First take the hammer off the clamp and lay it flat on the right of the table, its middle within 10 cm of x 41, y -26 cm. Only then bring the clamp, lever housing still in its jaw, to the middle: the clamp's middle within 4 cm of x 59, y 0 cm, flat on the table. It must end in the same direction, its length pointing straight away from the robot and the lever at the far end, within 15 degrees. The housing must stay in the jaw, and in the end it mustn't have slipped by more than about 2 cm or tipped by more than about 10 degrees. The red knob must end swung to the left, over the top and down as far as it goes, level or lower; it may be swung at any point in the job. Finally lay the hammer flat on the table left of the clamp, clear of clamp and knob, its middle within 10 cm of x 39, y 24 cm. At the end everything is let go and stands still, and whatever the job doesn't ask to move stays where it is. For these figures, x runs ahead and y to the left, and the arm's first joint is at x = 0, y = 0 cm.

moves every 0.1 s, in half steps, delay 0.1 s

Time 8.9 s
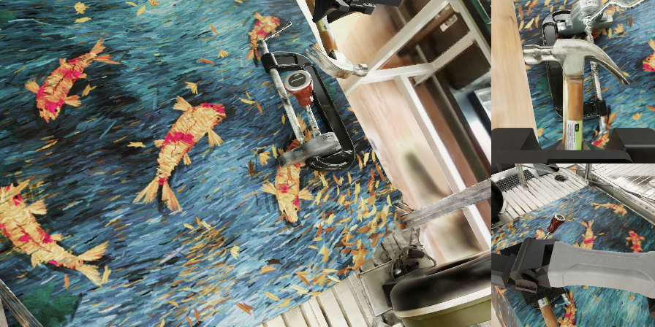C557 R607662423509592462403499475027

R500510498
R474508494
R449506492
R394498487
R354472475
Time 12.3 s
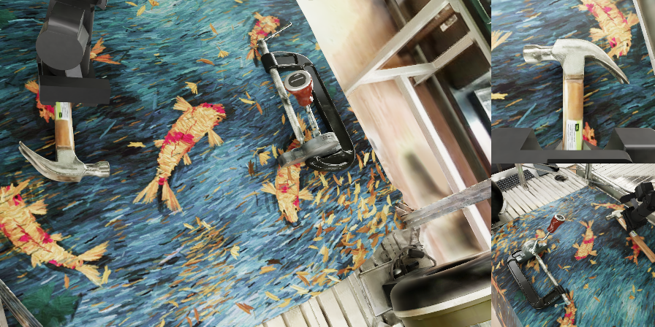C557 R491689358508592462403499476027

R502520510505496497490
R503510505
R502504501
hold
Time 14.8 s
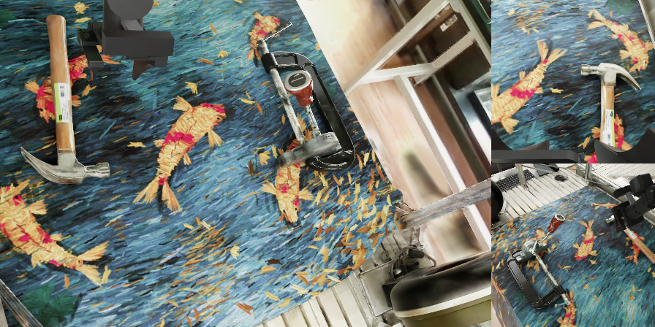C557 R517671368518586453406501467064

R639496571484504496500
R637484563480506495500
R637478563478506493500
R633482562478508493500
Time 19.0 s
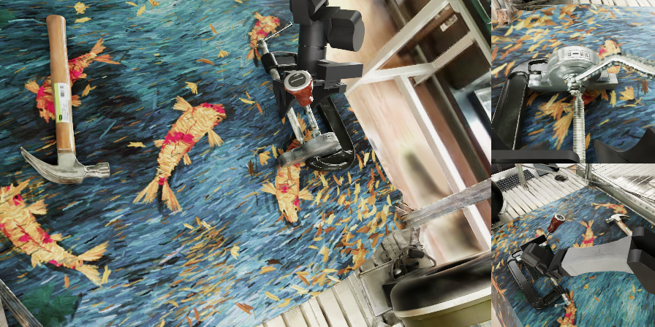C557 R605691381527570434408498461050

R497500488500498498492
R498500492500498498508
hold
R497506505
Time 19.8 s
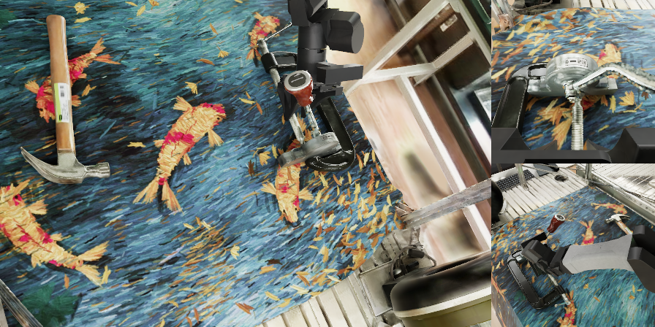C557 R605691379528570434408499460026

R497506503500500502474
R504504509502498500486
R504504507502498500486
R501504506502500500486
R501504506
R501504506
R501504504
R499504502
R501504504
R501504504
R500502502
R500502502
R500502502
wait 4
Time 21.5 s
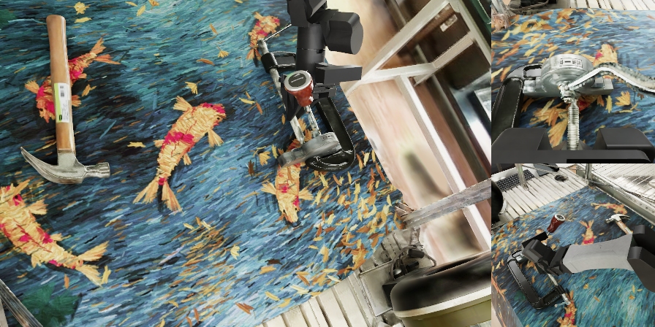C557 R604691378527569433408498461014

R481496482495506503490
R462488462490514509490
R449484451486518512490
R436478442483522515490
R428476433483524515490
R418474426481524515490
R407474416481524515490
R396474406481524515490
R380474392483524515490
R365472379481524515490
R350470368482526517490
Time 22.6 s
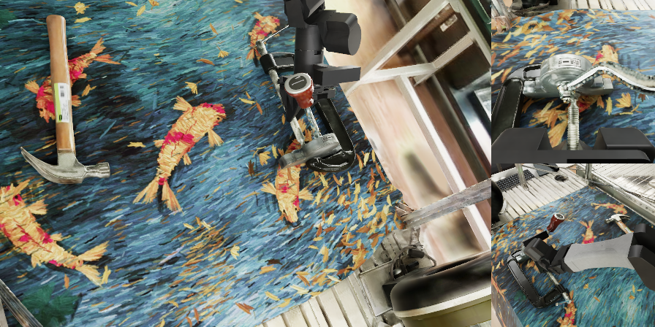C557 R604691376531569435409502458014

R336470362478530520490
R324468356477532522490
R315466354475536525490
R311464353474536529490
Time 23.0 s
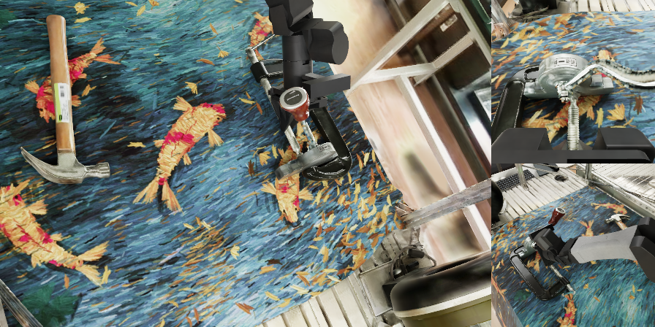C557 R599691369538569438411507455014

R310464356474538529490
R308462358472538530490
R311460360472536530490
R313458361472536530490
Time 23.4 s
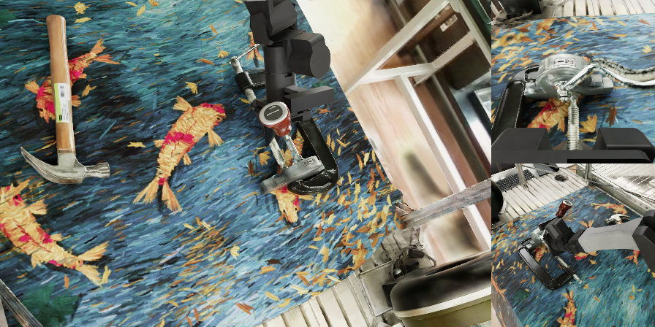C557 R589691360538569438411508455014

R315456362473534531490
R318454364470534530490
R322452363470534530490
R321450361470534530490
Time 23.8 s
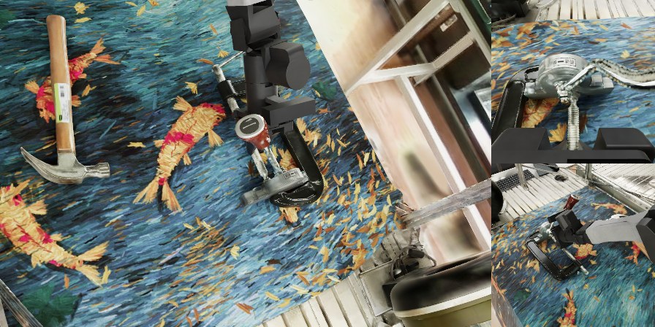C557 R580691352538569438411508455014

R322448357468532531490
R322446355468532529490
R319446353468532529490
R315444354468534531490
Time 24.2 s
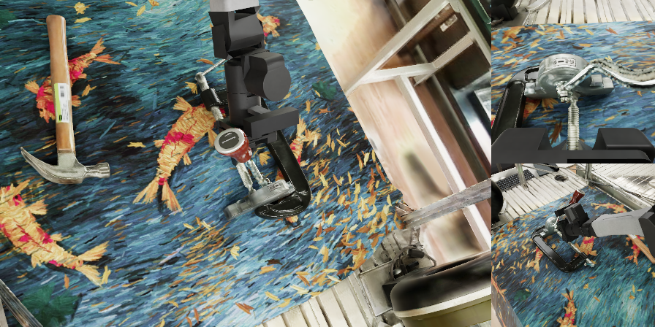C557 R572691344539568438412508454014

R313442355468534531490
R313442355468534531490
R314440357466534531490
R320440365466534529490
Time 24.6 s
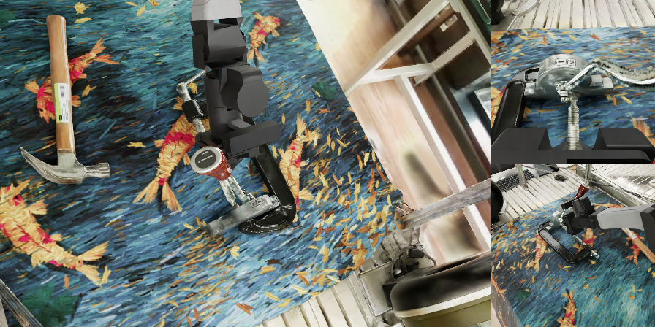C557 R563691335539568438412507453014

R324438373468534529490
R335438384470534530490
R346438394470532530490
R359438405470532528490
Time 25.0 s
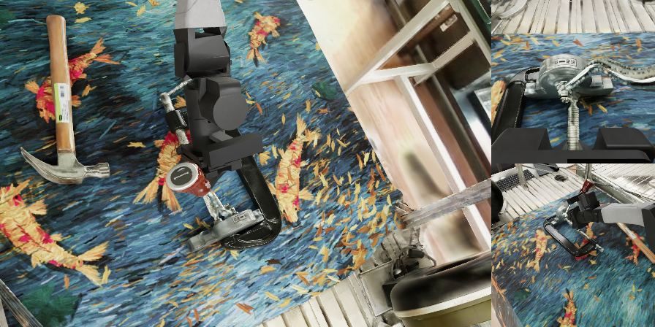C557 R556691329538567437412506454014

R367438412470532528490
R393456434479524524490
R418472452487518522490
R439488472494510518490
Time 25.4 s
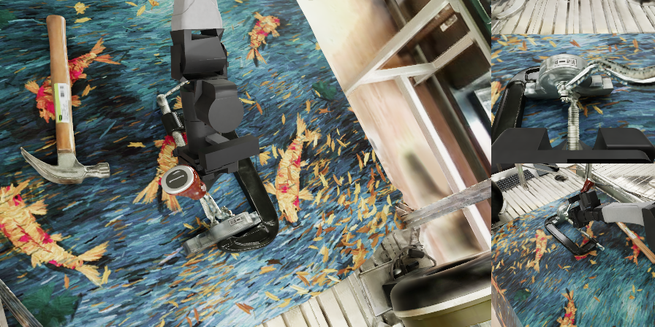C557 R556691328538568437412506454014

R459504492501504514490
R458502490499504515490
R458500488499504515490
R455500486498506515490
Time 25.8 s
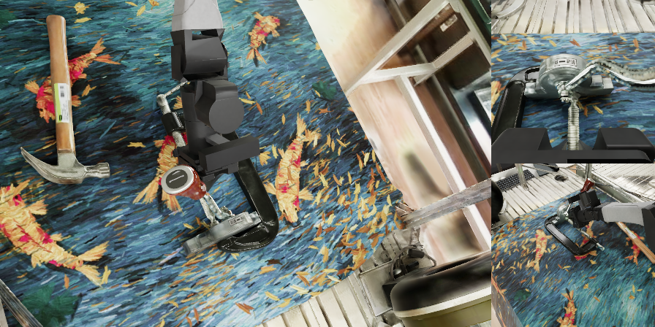C557 R556691328538568437412506454014

R455500484498506515490
R455502486498506515490
R455502486498506515490
R459500485497504513490
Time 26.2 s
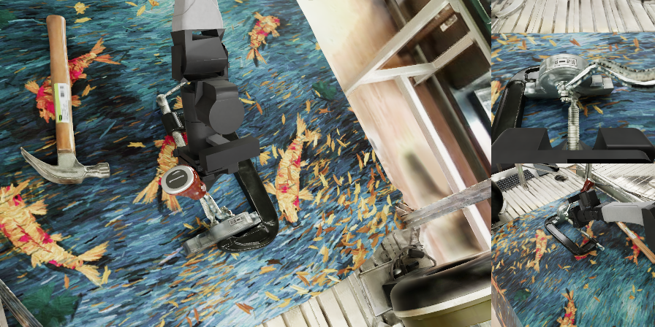C557 R556691328538568437412506454014

R457500486497504513490
R459500485497504513490
R459500485497506513490
R461500485497506511490
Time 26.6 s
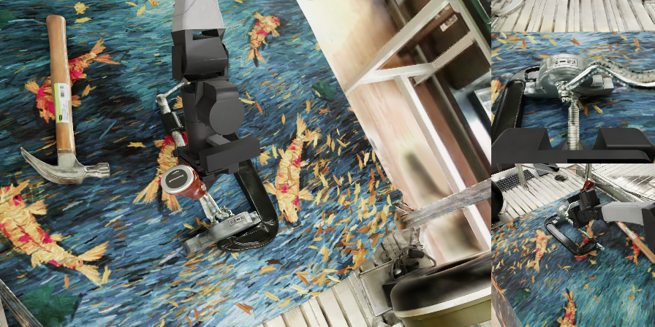C557 R555691329537569438412506453014

R461500485497506511490
R461500485497506511490
R461500485497506511490
R461500485497506511490
R461500485497506511490
R500500500500500500490
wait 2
R496502499
R460494481496512507490
R424486461489522515490
R399478451486528518490
R371472437481536523490
R360470434480538528490
R347468431479540530490
R342466430479542532490
R338466429479542532490
R334466428478542534490
R331466426478542536490
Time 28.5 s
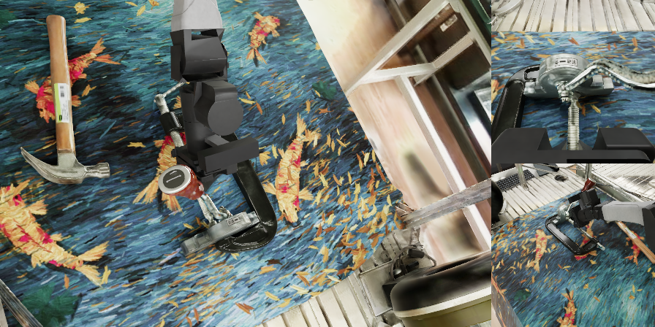C557 R554691328537569438411505454014

R332466428478542536490
R332464428477542539490
R341464430476542537490
R348464435478540534490
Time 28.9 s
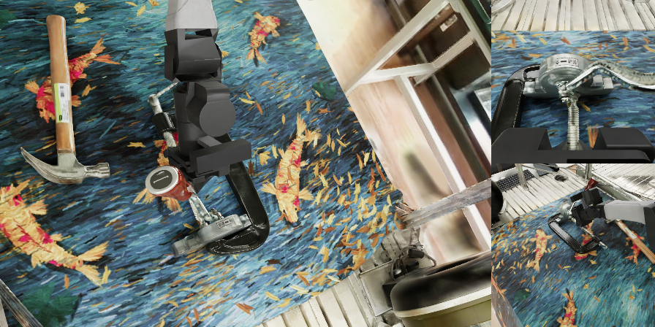C557 R550691327534570437410503456014

R393476452484528527490
R434486467488516519490
R469494485493506512490
R505502503500498506490
R502502501500498506490
R500502498498498507490
R500500498498498507490
R498502500498498507490
R500502498498500507540
R500502498498498507540
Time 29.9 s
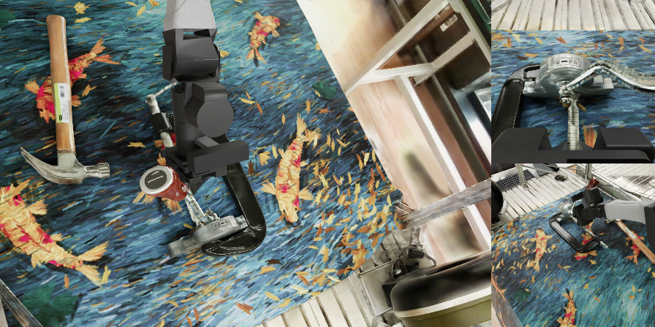C557 R549691327532571437410502456019

R501500498497500505540
R502494491494502501533
R502494491496504499515
R509494494497502497508
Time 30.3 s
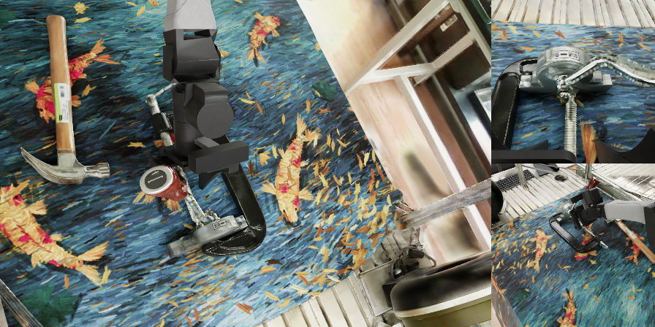C557 R546692327529572437410498456075

R514494497
R512494497
R512494497
R502478516496498493500
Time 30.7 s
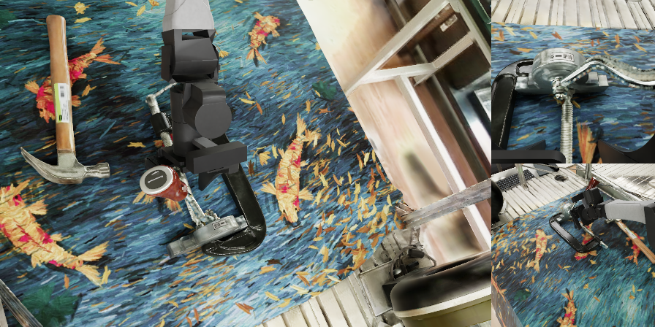C557 R547692326529571436410498457074

R494460532492498492500
R470420561489496490500
R447376575485494489500
R432332540476492487500
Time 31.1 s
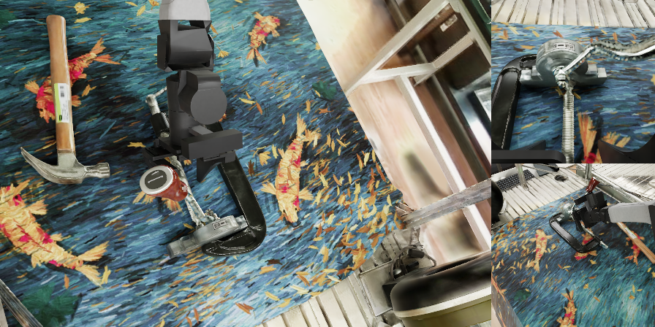C557 R544690335531570435410499457074

R412300495469494485500
R401296467468494485500
R402314469472494488500
R422336468475492490500
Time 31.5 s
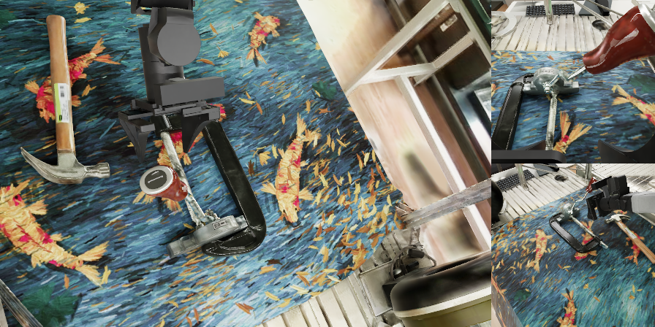C557 R528667331533560427409500459074

R439340472475490490500
R460354481475488492500
R470366487475488492500
R485394498480490495500
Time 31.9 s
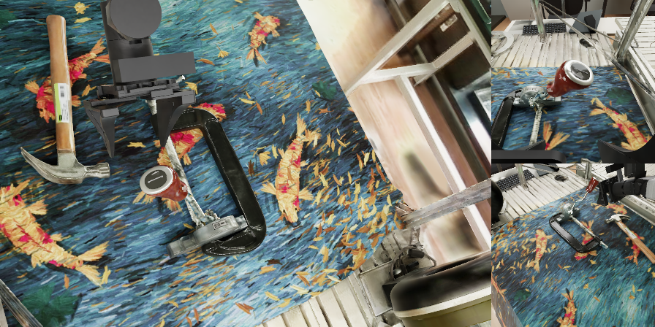C557 R520655326536555424409501458074

R493412504484492496500
R496422507487494497500
R496422507485494498500
R495422505485496498500
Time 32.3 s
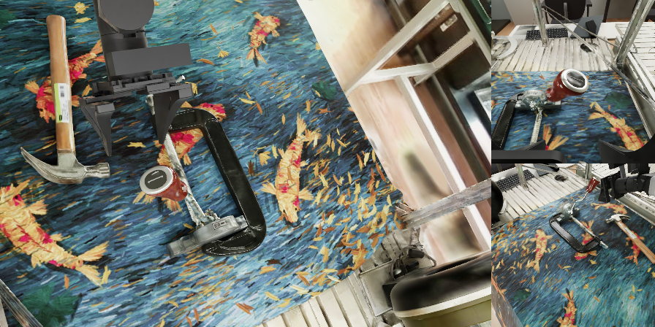C557 R519653326538554425410502456074

R493422506485496499500
R493428506485496499500
R494444501487498499500
R496470501494498500500
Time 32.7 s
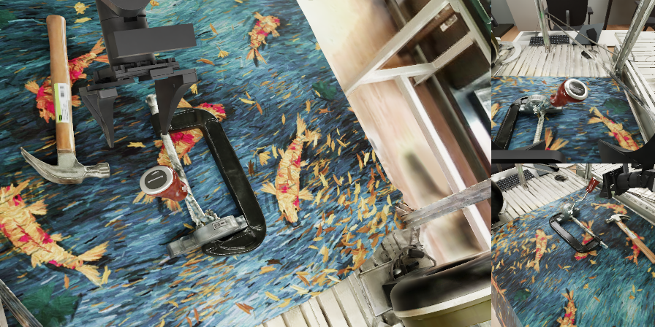C557 R519644326540549422411500455074

hold
R500516500
R500518500
R500518500
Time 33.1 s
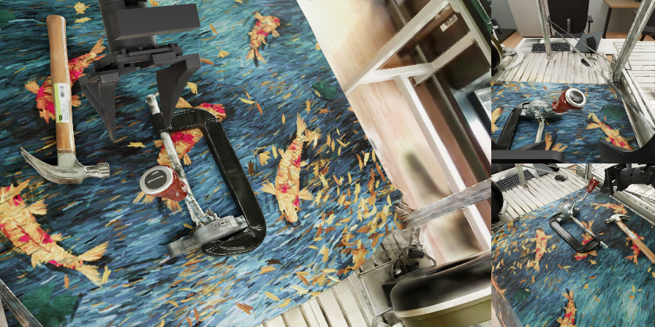C557 R519641326540547422411499454074

R500518500
R500518500
R500518500
R500516500
R500516500
R500516500
R511520479
R525524459
R543526432
R554524419502500500500
R570508433
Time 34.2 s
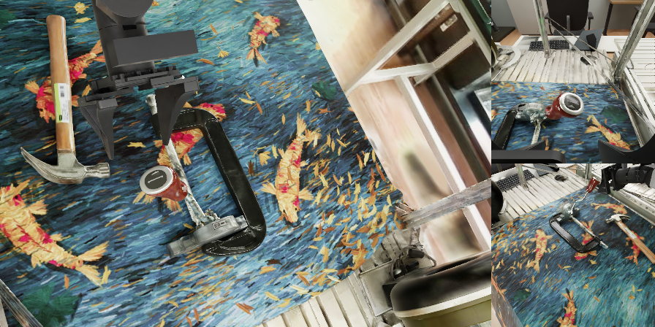C557 R521646317540550423411500454074

R577496454
R575476486
R571464505
R570460518
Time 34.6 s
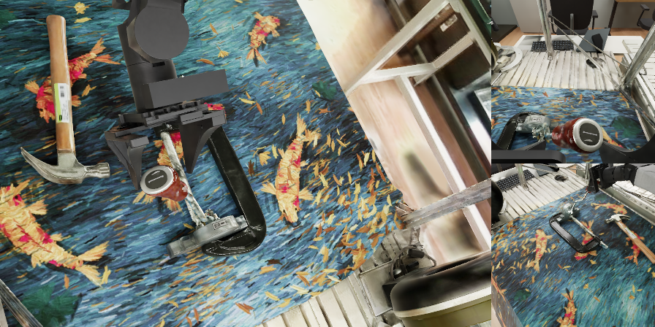C557 R529647312539551423411499454074

R583450529
R612440544499494494500
R641428560498490490500
R668420572497486486500
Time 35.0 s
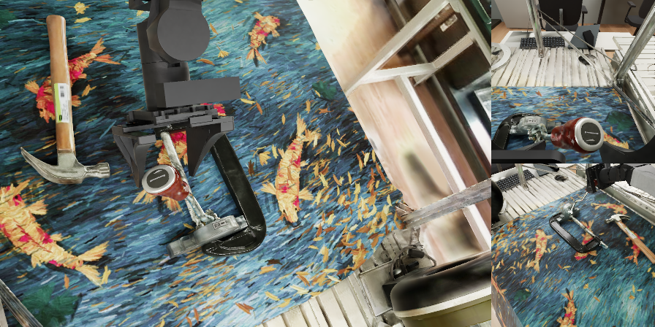C557 R531646313530553421408494462074

R690420583496480484500
R697440589498478484500
R693466590502478485500
R676496588505482486500
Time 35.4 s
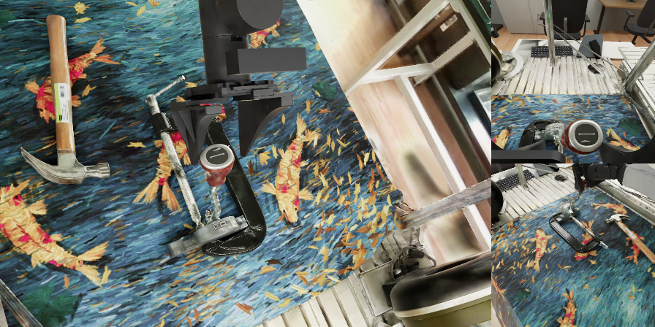C557 R553636322533549419409494459074

R655516583506488490500
R628528577506494492500
R612526569502500493500
R601532566500502492500
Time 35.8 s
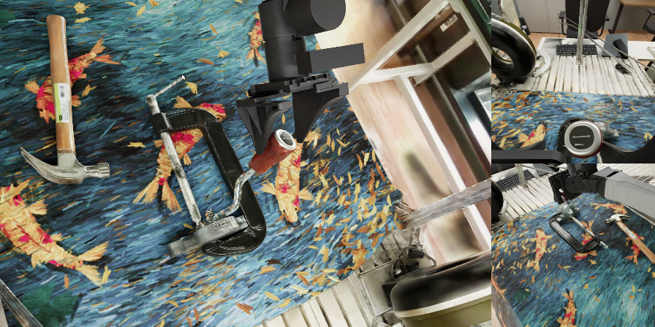C557 R574642332539551423412496453074

R596540565500502494500
R590552562502500493500
R582556556500502494500
R574574550501502496500
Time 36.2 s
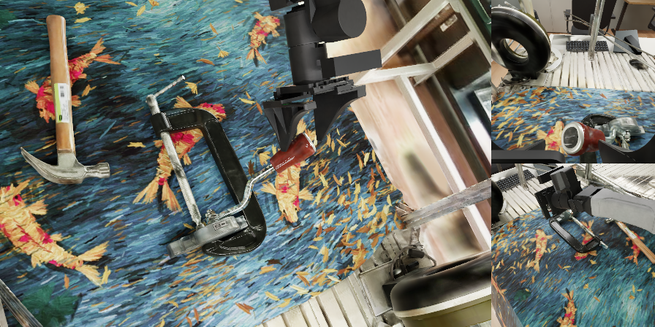C557 R587650340539549422412497453074

R570592549
R563614544506500499500
R554636542508500500500
R540634537511500501500
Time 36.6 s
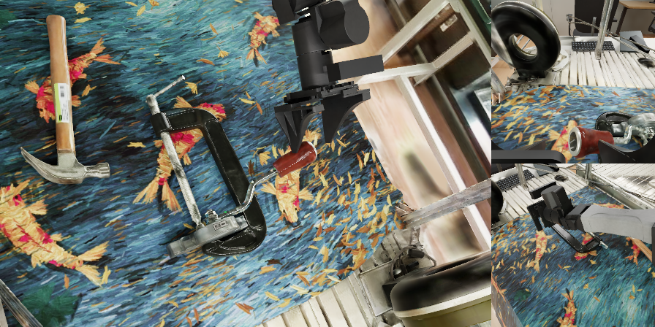C557 R597661344541546421412498453074

R526622531509500502500
R514602523507502502500
R507590519506502500500
R502580518
